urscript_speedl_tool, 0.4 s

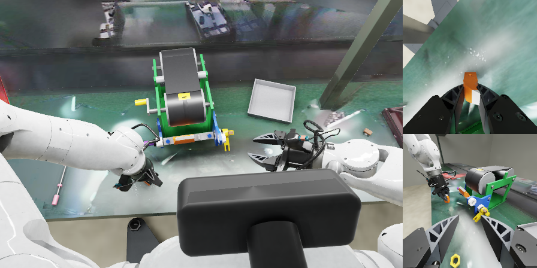R 156 702 357, -83 41 37, 41 0 91, 46. L -165 847 334, 10 99 14, -80 0 60, 23. Camera 872, 0 87 50, 100 0 0

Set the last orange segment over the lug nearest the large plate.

speedl(in_tool([0.000, 0.000, 0.000, 0.00, 0.00, 0.00]), a=5) # right
rq_move(123) # right
speedl(in_tool([-0.010, 0.000, -0.051, 0.00, 0.00, 0.00]), a=5) # left
rq_move(255) # left
